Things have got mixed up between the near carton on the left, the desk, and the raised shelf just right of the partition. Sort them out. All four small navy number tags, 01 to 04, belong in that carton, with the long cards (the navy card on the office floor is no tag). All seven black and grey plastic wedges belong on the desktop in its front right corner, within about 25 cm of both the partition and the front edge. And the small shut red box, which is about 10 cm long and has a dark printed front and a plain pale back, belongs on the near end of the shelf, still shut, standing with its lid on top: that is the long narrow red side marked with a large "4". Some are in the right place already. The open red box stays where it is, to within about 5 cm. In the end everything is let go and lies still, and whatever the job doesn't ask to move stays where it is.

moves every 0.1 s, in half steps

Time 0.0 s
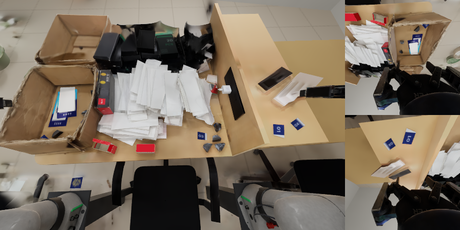C567 R617601312498587548400498499088e607560161 L365604301499589546400500498088e383560153

L527512497497508509493
L552524492494516516493
L578536487490522525485
L588540485490526528491
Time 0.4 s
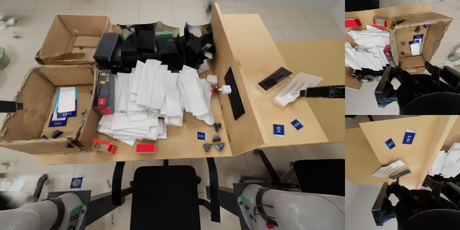C567 R617601312498587548400498499088e607560161 L372607301497590544400494505077e383560153

L582536482490524528492
L578534480489522527493
L577534478489522527494
L572532481489520527493
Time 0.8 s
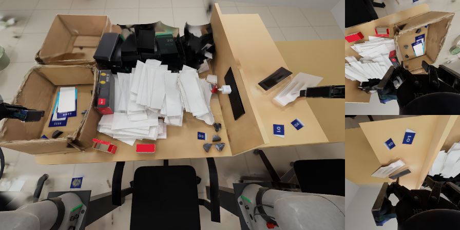C567 R617601312498587548400498499088e607560161 L384612299491591540403483518066e382560153

L574534485489520527500
L577536485486522526500
L573536488488520525500
L576536488485520524500
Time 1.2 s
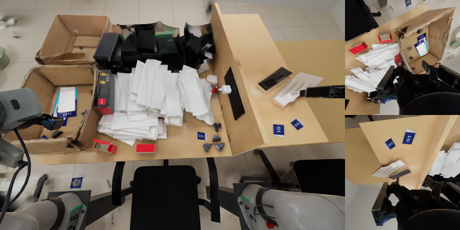C567 R617601312498587548400498499088e607560161 L397619296484592536410472532066e380557156

L579534489483522525500
L575528491485520524500
L580526490483520525500
L584526493483522525500
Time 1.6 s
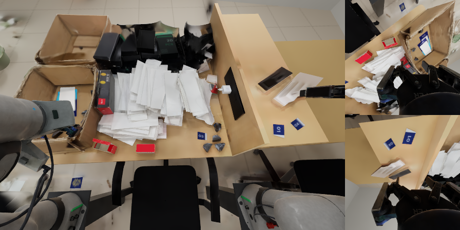C567 R617601312498587548400498499088e607560161 L408626294478592532418465545066e380552162

L581522492482520524500
L584524493482520524500
L587526493480522525500
L582526494481520522500
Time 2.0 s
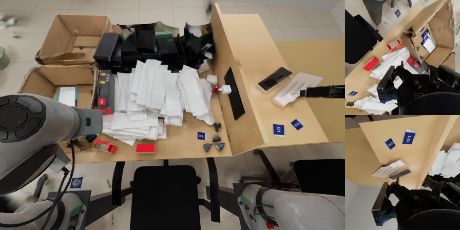C567 R617601312498587548400498499088e607560161 L420631292471592527429460558066e383546171

L585528494481520522500
L587530493479520523500
L582526494481520522500
R500514493494504502500 L587528493480520520500
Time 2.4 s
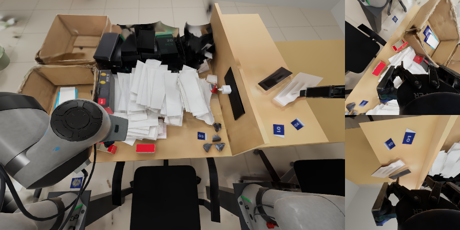C567 R617601312498587548400498499088e607560161 L432636290464591523441459570066e387540183

R500526486488506503500 L588530495478520522500
R501534480483510504500 L583528498480518520500
R502540477482512505494 L584530500477520520500
R504544473479516504494 L588532502477520520500
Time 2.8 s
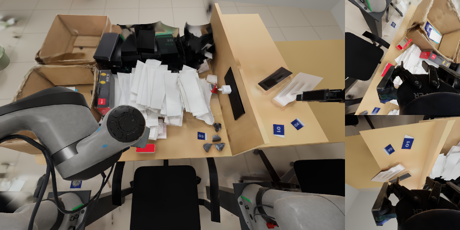C567 R617606309497591542400496502085e606559162 L443642287458589518455462581066e392536198

R504544473479516504494 L583530503478518517500
R504546473476516504500 L587534500476518518500
R501548473476518504500 L589536501476518518500
R500544474478516503500 L587534500477516515500
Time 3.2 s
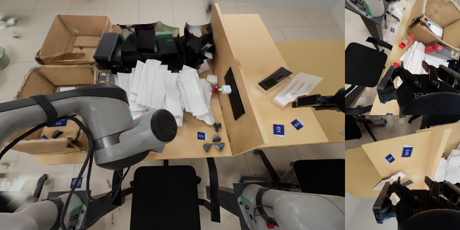C567 R618613305498595533401495509082e605557164 L454647286451586515468467589066e397536218

R500546474476518504493 L590538498474516515500
R500548471475518502493 L592542497472518516500
R498546472476518504494 L585540494475516517500
R498548472477518501500 L588548492475516517500
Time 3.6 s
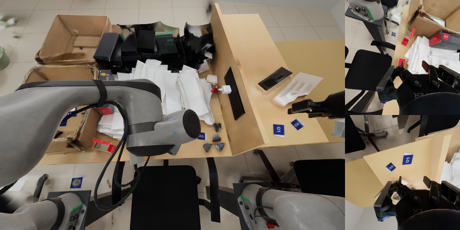C567 R618621301499598522401495516075e604554167 L465654284446584509481477595066e403542241

R498550472475518502500 L587552493475518517500
R497548473478516503500 L580552495477516515500
R497550473478516503500 L573560498477516515500
R495552474478516503500 L565564500476518514500
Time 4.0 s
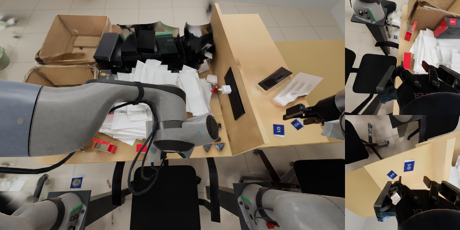C567 R618628297499599511403497523075e602551170 L476663282441581504490488599066e413553255

R493550476479516502500 L554564502477518513500
R493536483484512501500 L540544507483514511500
R493532486487510502500 L522536507488510508500
R492528488488510501500 L508528512492508506500
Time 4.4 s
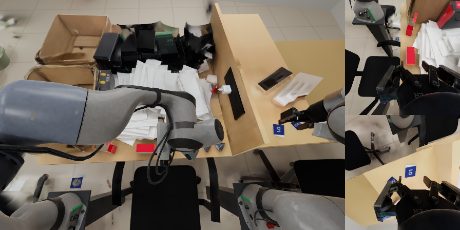C567 R618635294500600504404499527075e602549174 L481673280437578499495497600066e420563262

R492526488491510501500 L499522513495508503500
R492524491493508500500 L496518512498508504500
R493520493494508502500 L498516511498508504500
R494518494496508501500 L499516510498508501500
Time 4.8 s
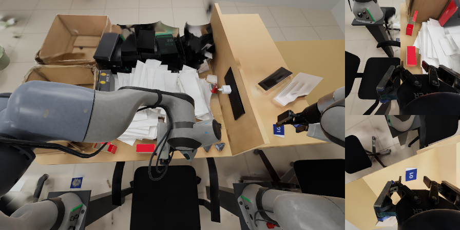C567 R618638292500600500404500529075e601548175 L479676281436577498496499600066e421565263

R493516497496508501500 L501516509498508501500
R494516499496506501500 L501516509498508501500
R493516500497506502500 L501516509500508500500
R494514502498506501500 L504516509500508500500
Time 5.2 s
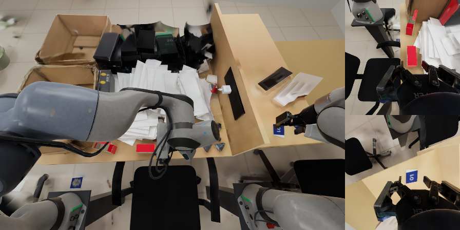C567 R617640291500600498405501530075e601547176 L478679281435576498497500600066e422567264

R495510503498506501500 L506510508500508500500
R496506505 L506506508502506499500
R494504506 L507502510501506497500
R494504506 L507500510501506497500
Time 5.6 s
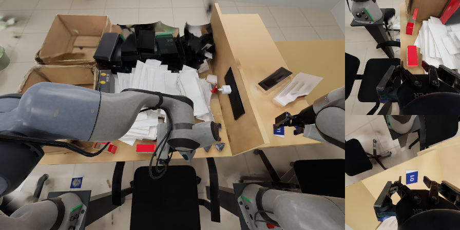C567 R617641291500600497405501531075e601546177 L478680280435576498497501600066e422567265

R494502506 L507498510501506497500
R496502505 L507498510502506499500
R499502503 L504498509
L504498507
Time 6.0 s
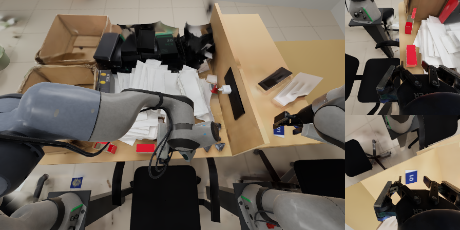C567 R617641292500600497405501533075e600546178 L479680281435576499499501600066e422567265

L503496505
L502496503
L501496502
L501496502
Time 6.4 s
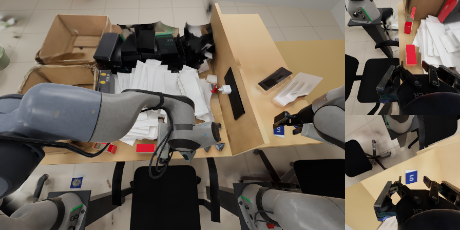C567 R617641292500600497406501533075e600546178 L479680282435576500500500600066e422567264

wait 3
L497498499
L497498499
L497498499
L497498499
L497498499
L497498499
L497498499
L497498499
L497498499
hold
R499504503501500502489
R501510504501500502489
R500516507501500502490
